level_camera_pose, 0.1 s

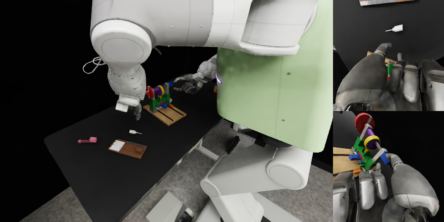R 53 410 861, -99 3 -12, -3 -100 0, 32, tips -47 -76 198, -44 -115 198, -24 -79 96, -4 -83 91, 16 -88 80. L -156 469 625, -13 99 -5, -39 -1 92, 33, tips -45 73 197, -44 114 197, -25 76 99, -5 79 94, 14 82 85. Camera 564, 0 57 82, 100 0 0
R513603465401503488497400500032t500500500i500500500m500500500r500500500l500500500 L461617406487599495461499592033t500500500i500500500m500500500r500500500l500500500

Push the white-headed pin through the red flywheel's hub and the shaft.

R513603465401503488497400500035 L459624403464593495479498598035
